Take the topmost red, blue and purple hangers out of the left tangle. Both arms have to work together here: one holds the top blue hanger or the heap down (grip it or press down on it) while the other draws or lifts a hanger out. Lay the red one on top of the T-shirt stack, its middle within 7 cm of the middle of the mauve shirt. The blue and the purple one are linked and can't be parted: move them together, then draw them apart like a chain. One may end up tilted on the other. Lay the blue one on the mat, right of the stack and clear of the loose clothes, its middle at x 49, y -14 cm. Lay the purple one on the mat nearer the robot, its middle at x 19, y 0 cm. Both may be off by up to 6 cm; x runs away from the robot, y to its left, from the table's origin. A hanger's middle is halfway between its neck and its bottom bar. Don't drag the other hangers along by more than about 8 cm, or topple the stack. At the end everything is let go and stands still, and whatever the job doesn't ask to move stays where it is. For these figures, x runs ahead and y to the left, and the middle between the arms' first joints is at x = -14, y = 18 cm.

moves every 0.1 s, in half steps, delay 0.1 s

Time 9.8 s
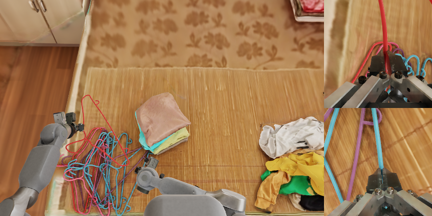C562 R478872345485591538588529463005e571784285 L403831399513582556597478509005e383745272

L487480521e495468524
L496502500
hold
L502496504
L502496504
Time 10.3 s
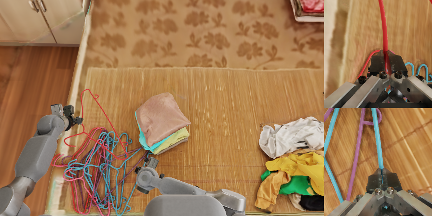C562 R478872345485591538588529463005e571784285 L402827403514582555597478509005e382738279

L502496502
hold
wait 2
L530500506500500498496
L561500512498498496496
L577498516498500494496
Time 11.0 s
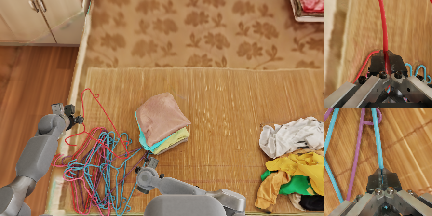C562 R478872345485591538588529463005e571784285 L405827404514582555597477510005e382738280

L573496516500500494496e510496527
L567498516e510494527
L569500514498500498496
L575500514498500494496
L571498516
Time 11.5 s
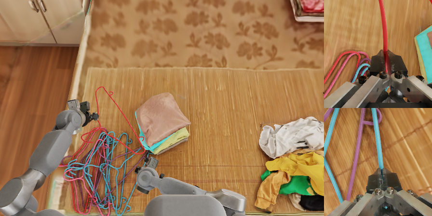C562 R478872345485591538588529463005e571784285 L423827408517583554595473511005e386740287

L567498516500500496496e516494531
L573496518500500494496e516488535
L565500516498500498496
L569500514498500496496
L567504516
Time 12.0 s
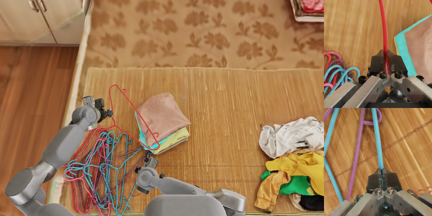C562 R478872345485591538588529463005e571784285 L442826412521583552594469512005e391741294

L565506516500498496496e524500533
L567506516500498494496e524496535
L559512515498498498496
L563518514498498496496
L565518514
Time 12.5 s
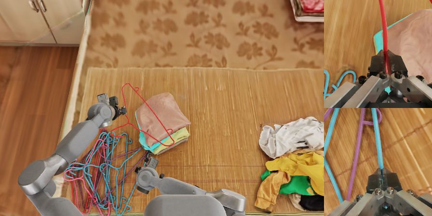C562 R478872345485591538588529463005e571784285 L459828416524582552593465514005e399743302

L555528513498498496496
L555538513e538508530
L549540509498498496496e536504528
L528526506
L516520507
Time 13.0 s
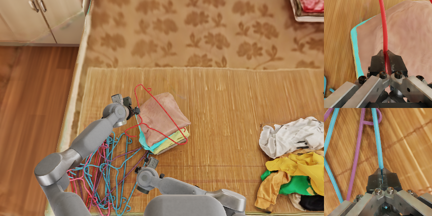C562 R478872345485591538588529463005e571784285 L475835418527582551591461515005e409746309

L519520509
L524522507
L516522503498500498496
L510520501e511494511
L506516502e509492512
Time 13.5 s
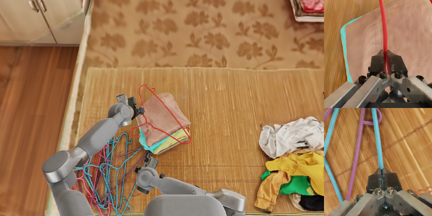C562 R478872345485591538588529463005e571784285 L480839420527582551591460515005e413748312

L508510504
L510508503
L510510503
L508512502
L502508502
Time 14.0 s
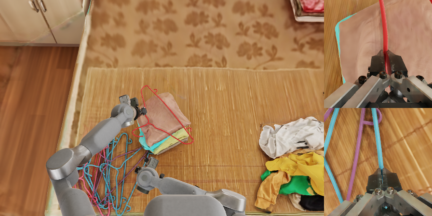C562 R478872345485591538588529463005e571784285 L483841421527582550591460515005e415748314

L498506500
L496504498
L498504498
L498504498
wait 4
L498500500500498498520
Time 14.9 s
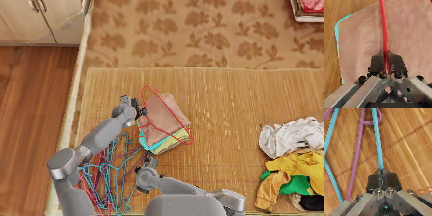C562 R478872345485591538588529463005e571784285 L483842421527582550591461515005e416748314

L498500500500498498520
L500500500500500500516
L504498500500500500506
hold
hold
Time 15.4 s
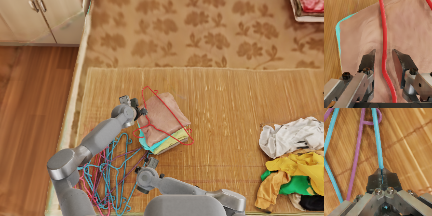C562 R478872345485591538588529463005e571784285 L482842421527582550591461516024e413747312

hold
L485464477
L467430452498502500500
L459436444498506500500
L471458444498510502500
L470476438496512502500
L480486459498508502500
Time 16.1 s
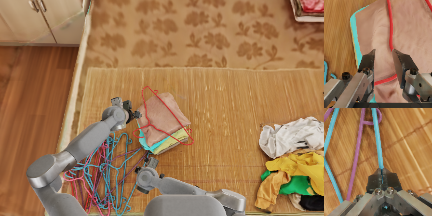C562 R478872345485591538588529463005e571784285 L474831409528583548591462513024e401742306

L474490459496506502500
L469490446494510502500e460466474
L450490441494510504500e454458469
L472492464498506502500
L478494459496508502500
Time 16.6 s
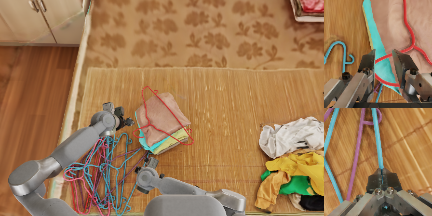C562 R478872345485591538588529463005e571784285 L465828397529586543593464508024e392735299

L467494446494510502500
L452492441494510504500
L472494464498506502500e477466483
L476498461498508502500e479464485
L463502448494510504500
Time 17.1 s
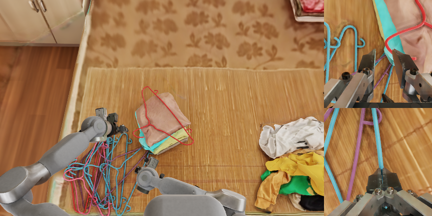C562 R478872345485591538588529463005e571784285 L458827386531587537594466503024e385729292

L450506439492510506500
L472502462496506502500
L474508461496508502500
L465516450496510502500e483472477
L454522439494510504500e480468471
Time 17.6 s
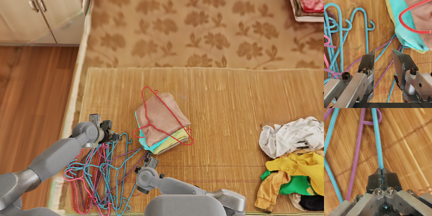C562 R478872345485591538588529463005e571784285 L449829373532590530595468496024e380724285

L468514460496506504500
L474516463496506502500
L467524454496508502500
L454536441492508504500
L473526457494506502500e494482492
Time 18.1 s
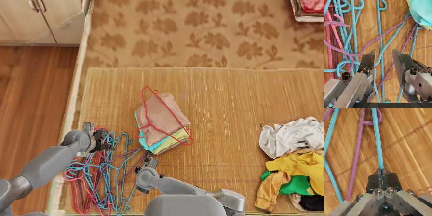C562 R478872345485591538588529463005e571784285 L441833363531592526595470491024e377720280

L476528463496506502500e496482496
L466532460496508504500
L457542448494508504500
L470530466
L470532464496504502500
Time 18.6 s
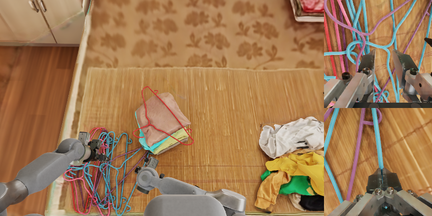C562 R478872345485591538588529463005e571784285 L434842351531593519595472485024e376717277

L465538458496506502500
L459546448494506504500e498492498
L470532464496504504500e500488506
L474524473496504502500
L479522479498504502500
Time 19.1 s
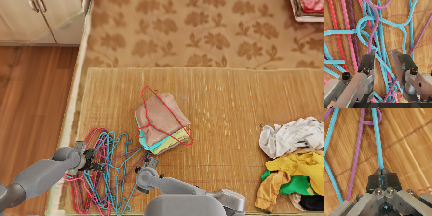C562 R478872345485591538588529463005e571784285 L428849342530594515594473481024e375717276

L477524477498504502500
L483520477
L483516481496502502500
L485514485e503492510
L487512487e503490510
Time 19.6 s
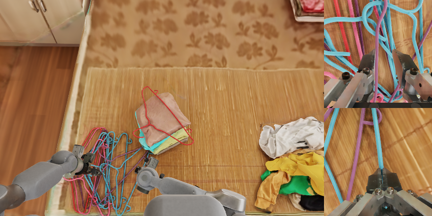C562 R478872345485591538588529463005e571784285 L425854338530595513594473479024e375717276

L487510489
L489508491498502502500
L487508491
L492506494
L494504496
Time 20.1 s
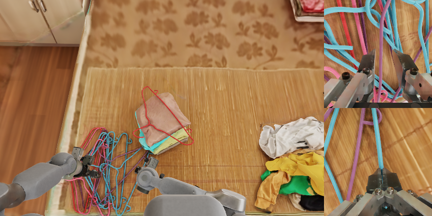C562 R478872345485591538588529463005e571784285 L423855336529595512594474478024e375716277

L496502498e502494506
L496502496e502494506
hold
hold
hold
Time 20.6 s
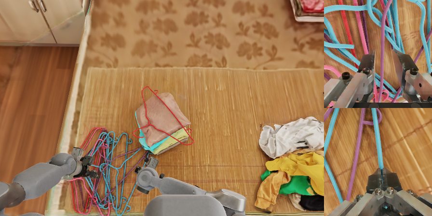C562 R478872345485591538588529463005e571784285 L423856336529595511594474478024e376715278

hold
hold
hold
hold
hold
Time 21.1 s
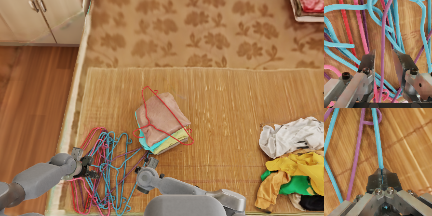C562 R478872345485591538588529463005e571784285 L422856335529595511594474478024e376715278

hold
L502506502
L502512502
L504516500
L504518496
L504518496
L502518496
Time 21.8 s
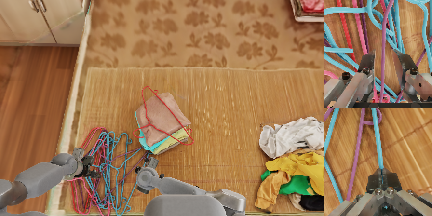C562 R478872345485591538588529463005e571784285 L423858336529595512594474478024e377716280

L502516498e509498521
L504516498e509496523
L502516500
L500516500
L502516498
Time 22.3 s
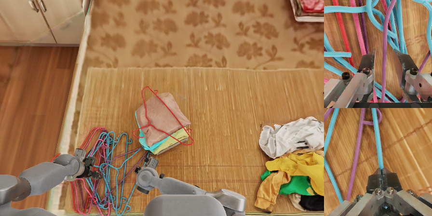C562 R478872345485591538588529463005e571784285 L424862337529595512594474478024e378717284

L502516496500502502500
L502512496
L500506496
L498504496
L500504496
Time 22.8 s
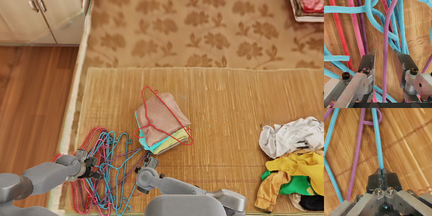C562 R478872345485591538588529463005e571784285 L425864337529595512594475477024e379718286

L500504496
L500502498
hold
L500500498500500500476
L500500498500500500476
L500500498500500500484
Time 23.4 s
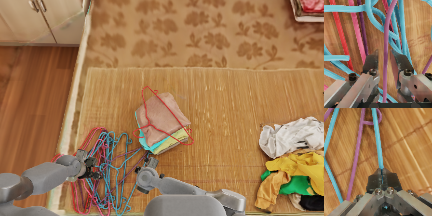C562 R478872345485591538588529463005e571784285 L425865336528595512594475477011e379718286

hold
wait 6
R491496477498500504496 L493488478498500504496
R483490455496500506496 L483474457496500508496
R476486439495500510496 L483466445494500508496
R472486440495500510496 L489466447496500508496
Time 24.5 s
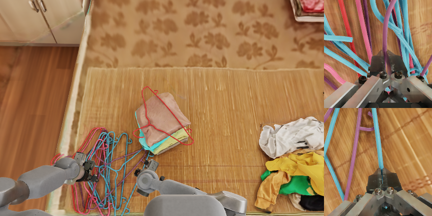C562 R476870338482591536587532462005e573785283 L421861329523597510595479478005e376715280

R480484439495500510496 L495464448496502508496
R484480439495500510496 L501460448496504508496
R523468451494504502496e540498492 L529450456507508512496
R554454459494508496496e552490499 L556442461515514515496
R565450480496508494496 L576444470517516509496
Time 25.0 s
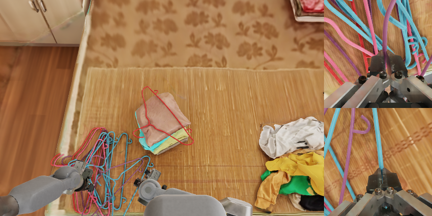C562 R478866326480593532585533458005e578786278 L420852318512599511596491475005e372710269

R555454489496508496496 L571454480516514505496
R550462497498508496496 L555464485512512505496
R528474500 L535478488506508504496
R522478501500502498496e521486519 L527482490506506504496
R524478499498504498496e523482525 L524482493508504504496
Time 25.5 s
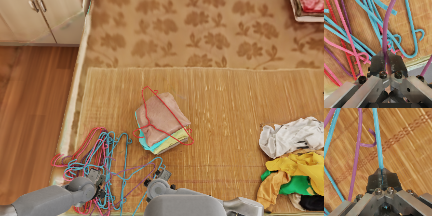C562 R491858323487595530583527451005e588783279 L433842314506597522594502465005e372709264

R526478500 L527484490506506502496
R520482499500502498496 L521488491504504502496
R516486497 L518490493504504502496
R508486500e511484523 L516492493
R510488499500502498496e514482527 L514492495502502502496
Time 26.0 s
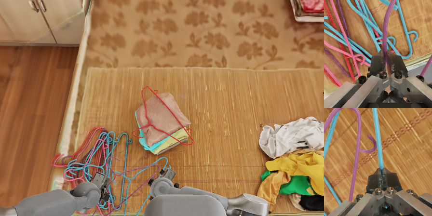C562 R496854322489595529582525449005e592781282 L437839313505596526592505462005e372709264

R512488503 L512492497504502502496e503494514
R508488500 L516492495502504502496
R510490497 L510492497
R504492500e507486520 L508496500
R498496500e501488520
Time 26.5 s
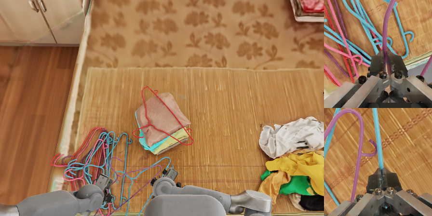C562 R499853322491595529582524448005e594778285 L439837312504596528591508460005e372709266

R498496504
R498496500
R498496500
R496496500
hold
hold
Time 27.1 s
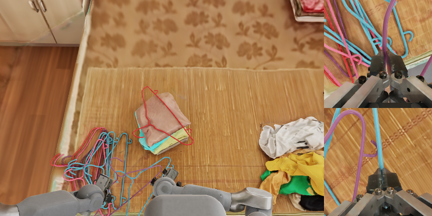C562 R499852322490595529582524449004e597776286 L440837312504596528591507460005e373709269

R528498498500500496496 L528504498502500498496
R560496497500500494496 L558508497502500496496
R578498499500500492496 L576512490500502492496
R552498499 L550508495
R548496501500500496496e539470510 L548508495500500496496
R560496500502500496496e549462511 L562510496500498496496
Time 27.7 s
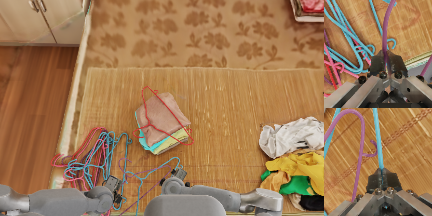C562 R512852321494596528583520449004e605772285 L453840312507595529592505461005e376714280

R580496505504498492496 L576512494500500494496
R552498499 L548508495e515532525
R548498505500500496496 L544508499500500496496e517536521
R561498508500498496496 L558510505
R579498515502500494496e554456495 L575510508502498494496
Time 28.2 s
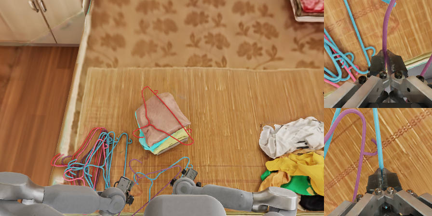C562 R526851322498596529585517450004e614766285 L466842311510595529592502461005e382721290

R551498511e534464504 L546508505
R549498515502498496496 L540508502
R557500521 L552510503502498498496
R578502526502498494496 L570508506502498496496e542554530
R551498519 L540508502e523538511
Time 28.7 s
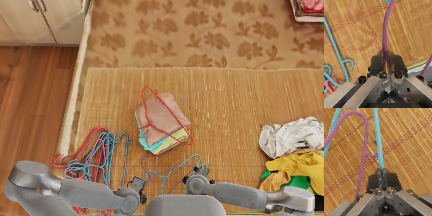C562 R541852325501595530586515451004e624757283 L480843312513594531593500462005e392730301

R547500521 L542506504502496498496
R556500531502498498496 L548508505
R576502540504500496496 L564508504502496496496
R550502527 L538506506
R552502525502500496496 L536508506
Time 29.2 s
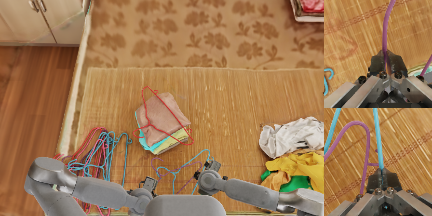C562 R555852332503595532587513453004e632749279 L494845313514594532594498465005e402740308

R556502533 L549508509500496500496
R575502542504500496496 L563508512502494498496e549546513
R552502531 L539506508e528532502
R552502527502500498496 L539508508502496498496
R558502535502498498496 L551508511
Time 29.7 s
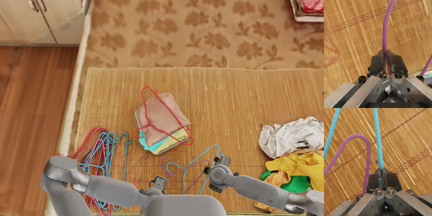C562 R566852338503594533588513455004e636744276 L504846315513593533595498468005e411747311

R579502543504498496496 L563510510502496498496
R552502529 L537508510
R552502529 L537508508502496498496
R556502537502498498496 L549510511502494498496
R575502546504500496496 L563510512502494498496
